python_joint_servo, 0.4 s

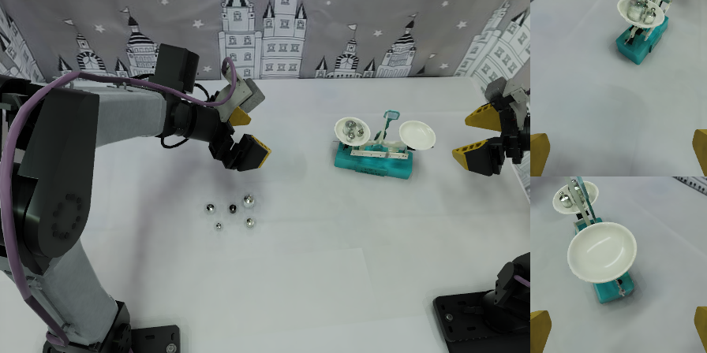R joints -28 85 50 -47 -52 -73, 287 -317 129, 45 65 -61, 78 -62 -9, 94. L joints -19 102 56 -10 49 32, 333 66 108, 12 -83 -54, -94 -28 21, 94. Camera -79 124 653, 51 -11 -85, -11 -99 6
right.servo_j([-0.492, 1.481, 0.877, -0.828, -0.903, -1.273])
right.gripper.move(0.094)
left.servo_j([-0.329, 1.772, 0.984, -0.166, 0.849, 0.557])
left.gripper.move(0.094)

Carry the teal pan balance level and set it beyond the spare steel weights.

right.servo_j([-0.496, 1.657, 0.877, -0.854, -1.020, -1.560])
left.servo_j([-0.403, 2.022, 1.156, -0.052, 1.022, 0.708])
